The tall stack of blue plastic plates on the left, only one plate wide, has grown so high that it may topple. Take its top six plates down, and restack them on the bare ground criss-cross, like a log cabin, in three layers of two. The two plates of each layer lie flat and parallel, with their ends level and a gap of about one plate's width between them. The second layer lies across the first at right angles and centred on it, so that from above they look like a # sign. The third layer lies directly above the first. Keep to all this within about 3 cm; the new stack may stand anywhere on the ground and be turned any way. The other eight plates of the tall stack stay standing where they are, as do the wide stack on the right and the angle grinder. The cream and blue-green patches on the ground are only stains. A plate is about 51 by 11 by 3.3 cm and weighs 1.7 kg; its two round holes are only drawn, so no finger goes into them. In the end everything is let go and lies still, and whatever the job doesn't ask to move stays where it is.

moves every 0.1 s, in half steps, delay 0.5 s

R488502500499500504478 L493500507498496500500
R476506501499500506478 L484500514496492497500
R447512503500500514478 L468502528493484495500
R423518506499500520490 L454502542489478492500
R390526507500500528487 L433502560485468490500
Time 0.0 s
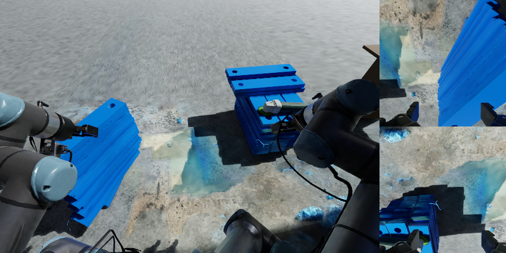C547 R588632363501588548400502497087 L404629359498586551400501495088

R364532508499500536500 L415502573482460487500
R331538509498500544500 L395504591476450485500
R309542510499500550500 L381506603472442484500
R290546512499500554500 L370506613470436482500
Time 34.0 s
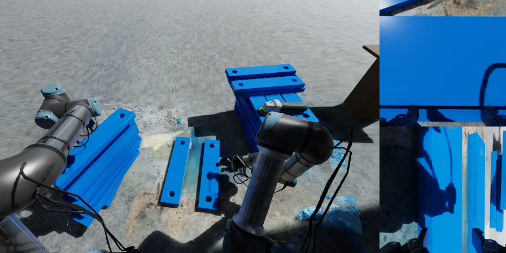C547 R542768404419557512444418508066 L359689404500600500455500411087

R305396463505512523500 L504502501
R299400461505512525500 L504502501
R297402460505512525500 L504502501
R296402458505512525500 L504502501
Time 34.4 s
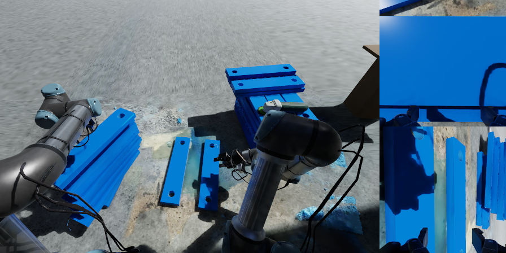C547 R535750402417553515447415509066 L359689404500600500455500411087

R296404456505512525500 L504502501
R296404456507512525500 L504502501
R294404454507512525500 L504502501
R294404456507514525500 L504502501
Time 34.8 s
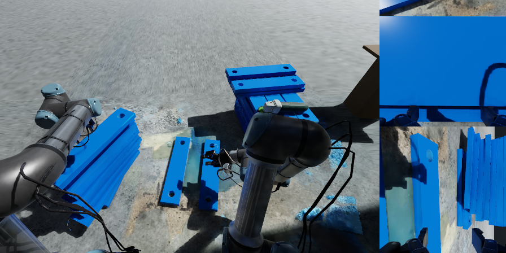C547 R516738400413546520455411510066 L359689404500600500455500411087

R296404458507514525500 L504502501
R296404460508514527500 L504502501
R297404462508514527500 L504502501
R297402462508514527500 L504502501
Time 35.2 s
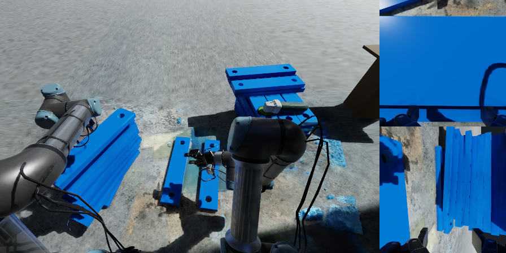C547 R491727396411537526465407510066 L359689404500600500455500411087

R297402462508516527500 L504502501
R297402464509516525500 L504502501
R297402464509516525500 L504502501
R296402468509514525500 L504502501
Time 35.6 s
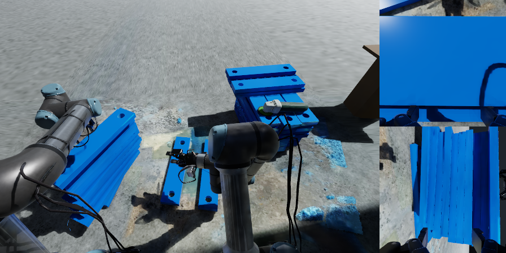C547 R464714391409526532475403508066 L359689404500600500455500411087

R296404470509514523500 L504502501
R300420489509512521500 L504502501
R303436508506510517500 L504502501
R323458528505508511500 L504502501
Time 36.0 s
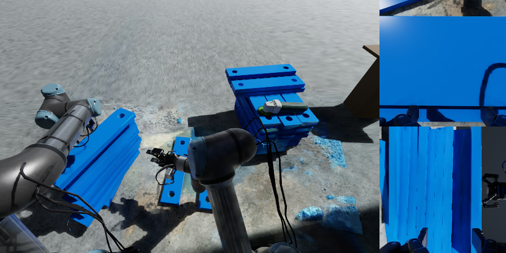C547 R439702386409515538486401505066 L359689404500600500455500411087

R341474543503506506500 L504502501
R367486546 L504502501
R387494547 L504502501
R403498545 L504502501
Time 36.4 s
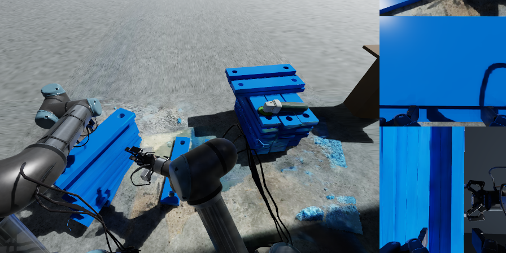C547 R415691384410504543496400501066 L359689404500600500455500411087

R411502544 L504502501
R426502538 L504502501
R435504534 L504502501
R456504524 L504502501
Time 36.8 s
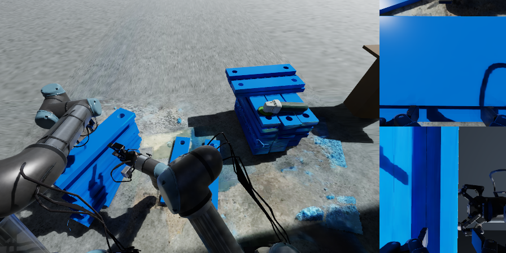C547 R395687388411500545500400499066 L359689404500600500455500411087

R472504516 L504502501
R485504510 L504502501
R493504505 L504502501
R497504504 L504502501
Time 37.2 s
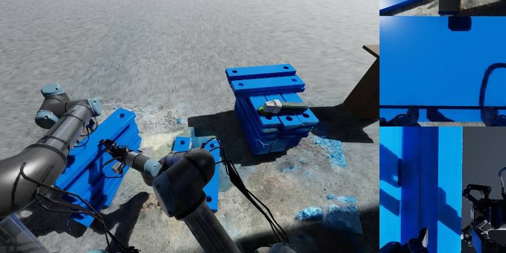C547 R385686392411500545500400499066 L359689404500600500455500411087

R500504502 L504502501
L504502501
L504502501
L504502501
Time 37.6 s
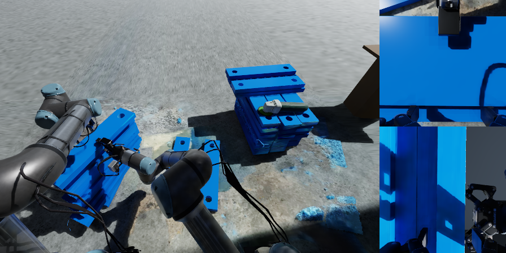C547 R380686395411500545500400499066 L359689404500600500455500411087

L504502501
L504502501
L504502501
L504502501
L504502501
R500498500500500500460 L493502505
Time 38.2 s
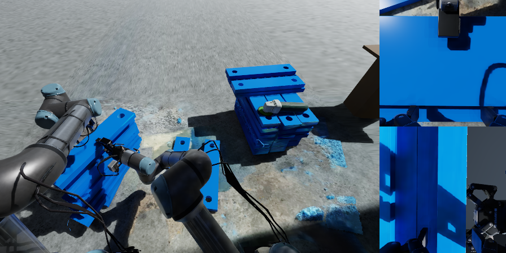C547 R379687395411500546500400499066 L359689404500600500455500411087

R500498500500500500460 L485502510
R500498500500500500460 L465502519
L444502529
R500498500500500500460 L428504537
R500498500500500500460 L418504541
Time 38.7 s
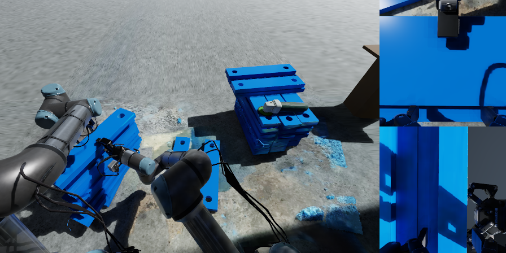C547 R380687395411500546500400500066 L359689404500600500455500411087

R498500500498500500465 L428520537
R498500500498500500465 L442536528
R500494500498500500465 L461552519
R500486500 L476564511
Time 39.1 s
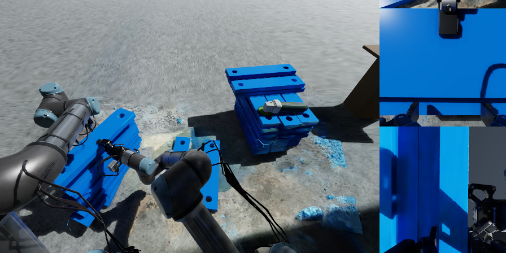C547 R380687395411500546500400499037 L356689406500600500455500411087

R500476500 L487562506
R500466500 L494562503
R500458500 L498546500
R500452500 L498532500
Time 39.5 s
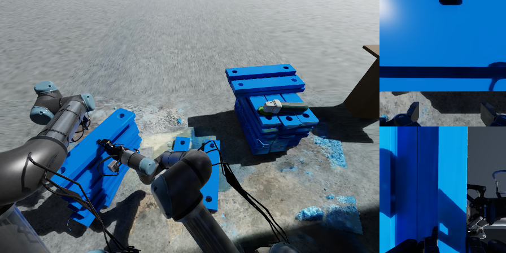C547 R380687395411500546500400500035 L348691410500600500455500411087

R500456500 L500520500
R500464500 L500514500
R500472500 L500510500
R500476500 L500508500
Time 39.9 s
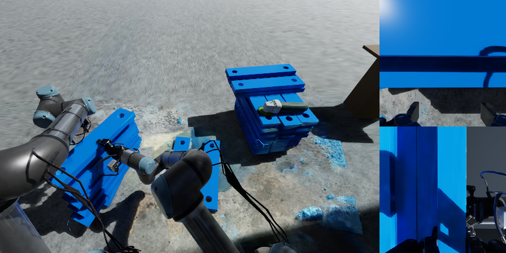C547 R379687395411501546499400501035 L346697411500600500455500411087

R500478500 L500506500
R500480500 L500506498
R500484500 L500506498
R500490500 L500504498
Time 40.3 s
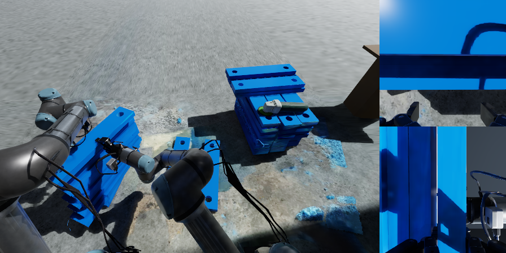C547 R379684395411502546499400501035 L345700411500600500455500411087

R500494500
hold
hold
R500504500
